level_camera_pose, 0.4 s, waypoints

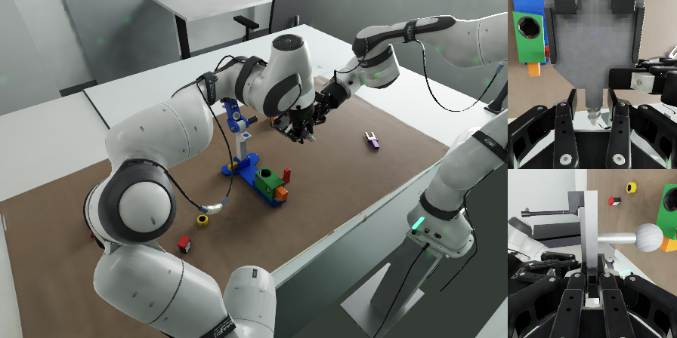R 157 580 787, -71 34 -62, 26 94 22, 11. L 158 596 747, 25 94 24, 71 -35 62, 42. Camera 868, 0 70 71, 100 0 0
R539645447429534438526594522011 L539649437525594524571465562042

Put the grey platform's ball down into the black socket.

R539645447429534438526594522000 L539649437524594525571465562003
